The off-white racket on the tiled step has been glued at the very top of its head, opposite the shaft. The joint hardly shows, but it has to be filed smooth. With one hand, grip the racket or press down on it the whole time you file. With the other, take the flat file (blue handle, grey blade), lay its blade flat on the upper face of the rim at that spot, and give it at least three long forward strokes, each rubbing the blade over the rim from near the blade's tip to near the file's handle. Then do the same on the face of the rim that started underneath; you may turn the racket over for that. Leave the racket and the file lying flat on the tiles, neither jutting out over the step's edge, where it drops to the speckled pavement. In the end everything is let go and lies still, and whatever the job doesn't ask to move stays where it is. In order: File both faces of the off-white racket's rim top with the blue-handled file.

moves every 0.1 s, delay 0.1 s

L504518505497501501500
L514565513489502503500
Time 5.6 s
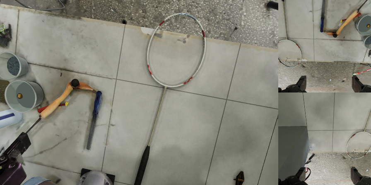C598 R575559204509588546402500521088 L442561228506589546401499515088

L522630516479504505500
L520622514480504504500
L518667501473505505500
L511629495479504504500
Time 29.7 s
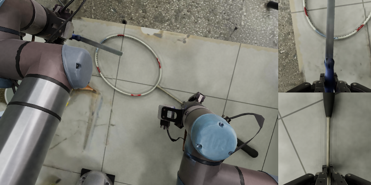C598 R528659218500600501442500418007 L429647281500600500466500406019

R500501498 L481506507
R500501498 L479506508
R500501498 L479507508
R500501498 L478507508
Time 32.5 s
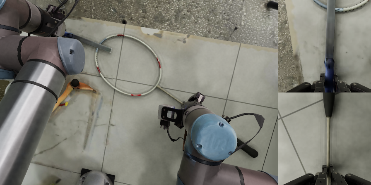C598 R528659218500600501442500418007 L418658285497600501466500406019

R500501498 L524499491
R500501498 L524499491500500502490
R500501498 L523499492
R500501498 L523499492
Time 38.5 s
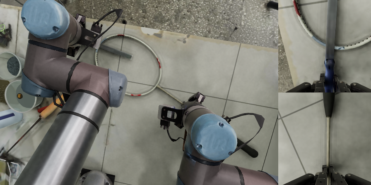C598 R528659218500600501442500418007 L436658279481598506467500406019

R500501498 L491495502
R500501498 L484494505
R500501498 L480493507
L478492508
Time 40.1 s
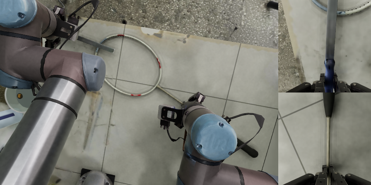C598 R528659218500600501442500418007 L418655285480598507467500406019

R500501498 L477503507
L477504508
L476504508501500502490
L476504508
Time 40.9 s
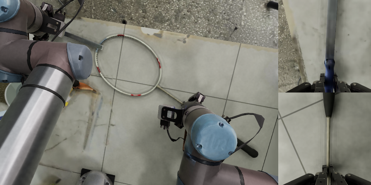C598 R528659218500600501442500418007 L408656289478597508466500406019

L510502496
L517501494500500502490
R500501498 L521501492
L523499492
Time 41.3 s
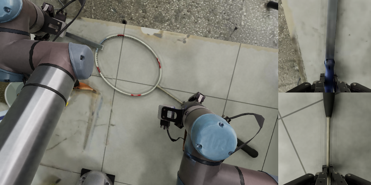C598 R528659218500600501442500418007 L410657288477597507466499406019

L523499492501500502490
L523499491
L523499491
L523499491
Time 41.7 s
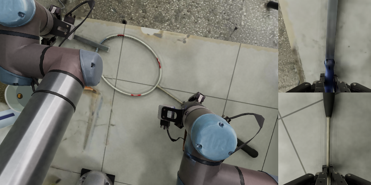C598 R528659218500600501442500418007 L415657286476597508467499406019

L523499491501500502490
L523499492
L524499492
L524499492501500502490
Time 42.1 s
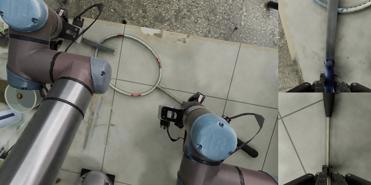C598 R528659218500600501442500418007 L420658284475597508467500406019

L524499491
L523499491
L523499491501501502490
L523499491
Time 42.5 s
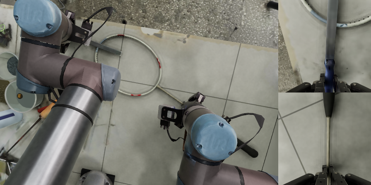C598 R528659218500600501442500418007 L427658282474596509467500406019

L523499491501501503490
L523499491501500503490
L523499491501500503490
L523499491501500503490
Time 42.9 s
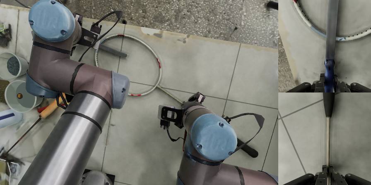C598 R528659218500600501442500418007 L431658280472596510466500406019

L523500491501500503490
L512498495
L501496499
L491495502
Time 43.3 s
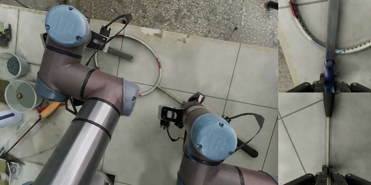C598 R528659218500600501442500418007 L436658279470595510466500406019

L484494505
L480493507
L478492508
L477492508
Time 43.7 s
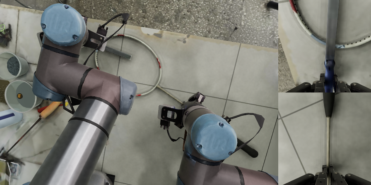C598 R528659218500600501442500418007 L433657279470595510466500406019

L480494507
L480495507
L480497507
L478498507
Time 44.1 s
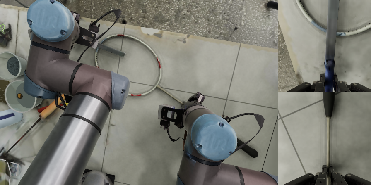C598 R528659218500600501442500418007 L428655281470595511466500406019

L477498507
L477498508
L477498508
L477499508
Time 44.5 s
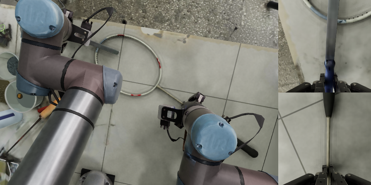C598 R528659218500600501442500418007 L422655283469595511466500406019

L477499508
L477500508
L477502508
L477503508
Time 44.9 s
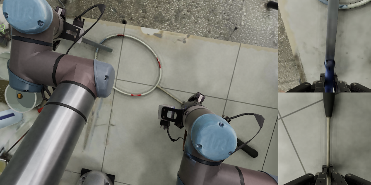C598 R528659218500600501442500418007 L417655285469595511466500406019

L477504508501500501490
L477504508
L477504508
L476504508501500502490
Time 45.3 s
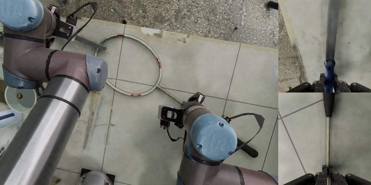C598 R528659218500600501442500418007 L412655287469594511466500406019

L477504508
L489503504
L500503500
L510502496
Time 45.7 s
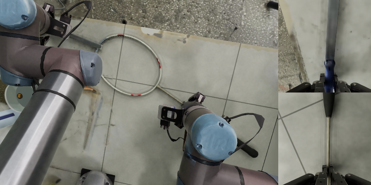C598 R528659218500600501442500418007 L407656289468594512466500406019

L517501494500500502490
L521501492
L522499491
L523499491
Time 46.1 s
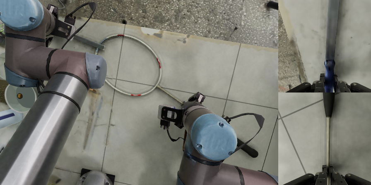C598 R528659218500600501442500418007 L410657288467594512466500406019

L523499491
L523499491501500502490
L523499491
L523499491
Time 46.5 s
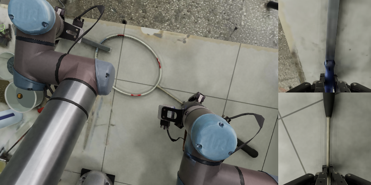C598 R528659218500600501442500418007 L416657286466593512466500406019

L523499491
L524499491501500502490
L524499491
L524499491
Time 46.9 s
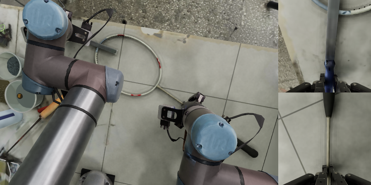C598 R528659218500600501442500418007 L421657284465593512467500406019

L523499491501500502490
L523499491
L523500491501500503490
L523500491
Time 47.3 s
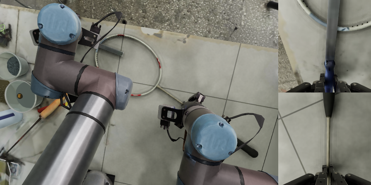C598 R528659218500600501442500418007 L427658282464592513467500406019

L523500491501501503490
L523499491501501503490
L523499491501500503490
L523499491
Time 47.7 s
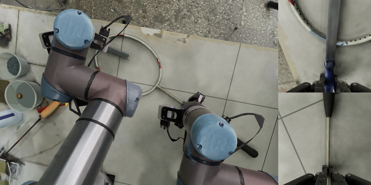C598 R528659218500600501442500418007 L433658280461591514466500406019

L512498495
L501496499
L490495502
L484494505
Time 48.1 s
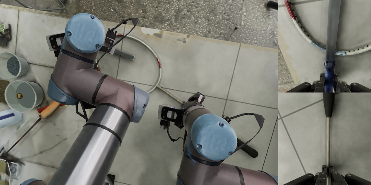C598 R528659218500600501442500418007 L436658279460591514467500406019

L479492507
L478492508
L477492508
L481493507
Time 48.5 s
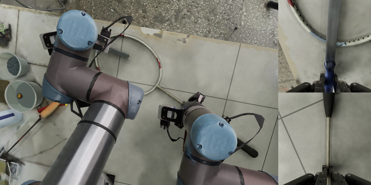C598 R528659218500600501442500418007 L432657280460591514467500406019

L480494507
L480495507
L479496508
L478497508
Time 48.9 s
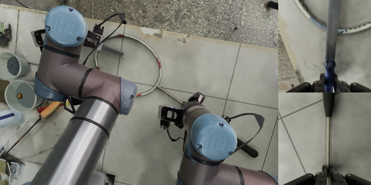C598 R528659218500600501442500418007 L427655282460591514467500406019

L477498508
L476499508
L476499508
L477499508
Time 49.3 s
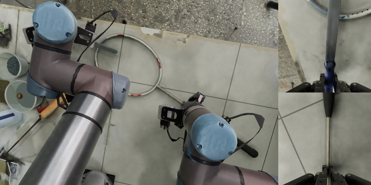C598 R528659218500600501442500418007 L422655284460591514467500406019

L477499508
L477499508
L477499508
L476499508
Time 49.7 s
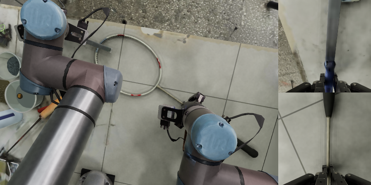C598 R528659218500600501442500418007 L415654286460591514467500406019

L476499508
L477499508
L478499508
L480499507
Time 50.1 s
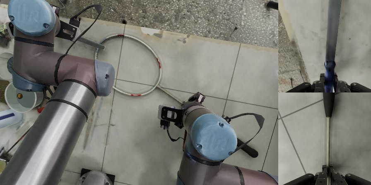C598 R528659218500600501442500418007 L410654288460591514467500406019

L483500506
L484500506
L485500505
L486500505
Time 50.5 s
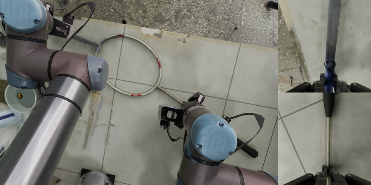C598 R528659218500600501442500418007 L406654289460591514467500406019

L487499504
L489499504
L490499504
L491500503
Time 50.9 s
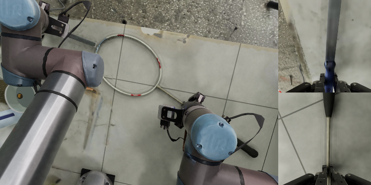C598 R528659218500600501442500418007 L402654291460591514467500406019

L492500503
L493500502
R500500498 L496500502
R500498499500501501493 L497500501
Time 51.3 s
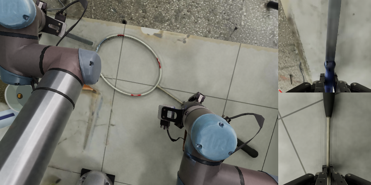C598 R528659218500600501442500418007 L401654291460591514467500406019

R500497499501501502493
R500496499
R500495499
R500494500501500502493
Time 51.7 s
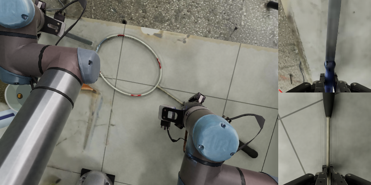C598 R528658218499600501442500419007 L400654291460591514467500406019

R500495500501500502493
R499495500
R499495500502500502493
R499495500
